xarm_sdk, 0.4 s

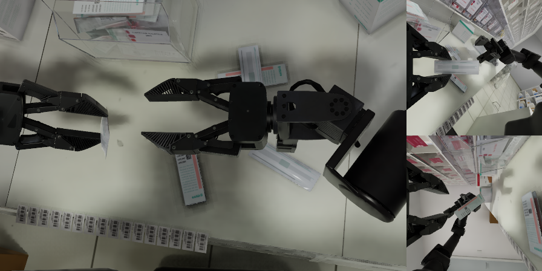R 345 -8 217, 0 100 0, -100 0 -1, 50. L 352 99 144, 1 -89 -45, -82 26 -52, 36. Camera 155 -198 856, 24 17 -95, 5 -98 -17
right.set_servo_cartesian([344.7, -7.5, 217.2, -116.7, 89.5, -26.7])
right.set_gripper_position(410)
left.set_servo_cartesian([352.4, 99.1, 143.6, -131.4, -46.5, -147.1])
left.set_gripper_position(297)

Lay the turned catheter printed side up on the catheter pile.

right.set_servo_cartesian([345.0, -7.4, 216.7, -118.9, 89.5, -28.9])
left.set_servo_cartesian([346.4, 57.7, 168.7, -126.1, -81.1, -144.0])
left.set_gripper_position(260)
